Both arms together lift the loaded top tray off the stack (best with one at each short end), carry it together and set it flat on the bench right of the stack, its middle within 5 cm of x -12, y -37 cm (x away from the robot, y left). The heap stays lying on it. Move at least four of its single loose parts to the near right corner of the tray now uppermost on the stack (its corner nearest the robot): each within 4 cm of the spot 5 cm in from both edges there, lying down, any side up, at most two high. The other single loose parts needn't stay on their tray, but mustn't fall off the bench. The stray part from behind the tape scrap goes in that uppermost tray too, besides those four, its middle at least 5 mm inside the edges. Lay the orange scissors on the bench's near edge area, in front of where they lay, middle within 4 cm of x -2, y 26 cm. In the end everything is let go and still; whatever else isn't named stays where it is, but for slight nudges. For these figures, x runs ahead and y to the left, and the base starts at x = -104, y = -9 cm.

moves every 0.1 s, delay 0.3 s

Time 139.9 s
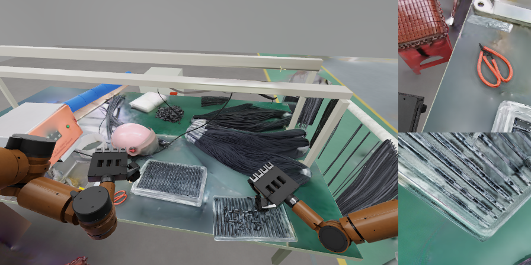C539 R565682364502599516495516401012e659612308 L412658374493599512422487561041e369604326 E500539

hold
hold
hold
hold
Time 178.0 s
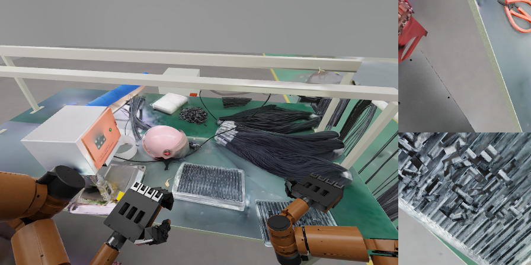C539 R621683352514599500401514503023e623634285 L468659325537592516484489598041e381621311 E500539

R499499502500497500500e502503491
R500499501500497500500e502503490
hold
hold
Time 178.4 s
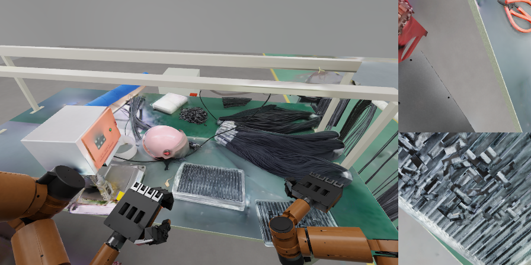C539 R620682354514599501401514498023e625634285 L468659325537592516484489598041e381621311 E500539

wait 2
R494499501
R488499501
R489499501
R489499501500496500500
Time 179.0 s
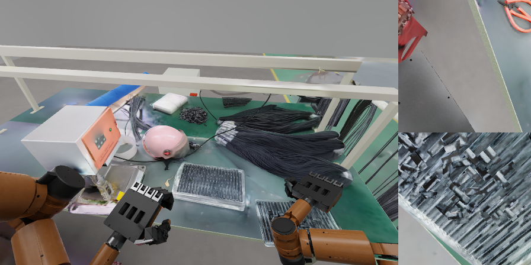C539 R620682354514599501401514497023e625635283 L468659325537592516484489598041e381621311 E500539

R487499501500491500500
R488499501500490500500
R491499501500493500500e505502491
R490499501500494500500e500502491
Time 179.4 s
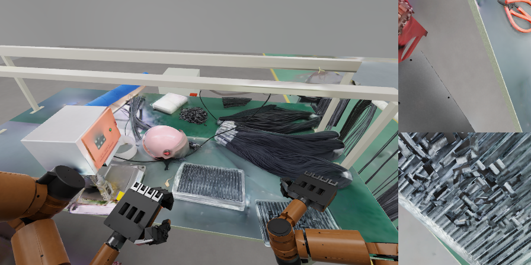C539 R614682354514599502401514492023e623635283 L468659325537592516484489598041e381621311 E500539

R487500500500494500500
R487499500500494500500
R487499500500494500500
R487499501500495500500
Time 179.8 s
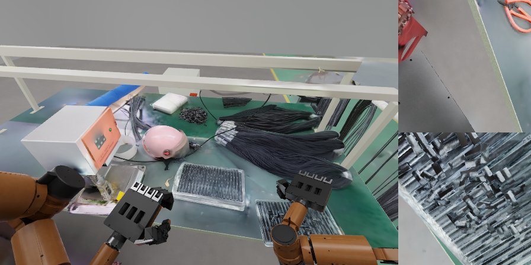C539 R610681355514599503403514482023e625635280 L468659325537592516484489598041e381621311 E500539

R487499501500495500500
R487499501500494500500
R487499501500494500500
R487499501500494500500
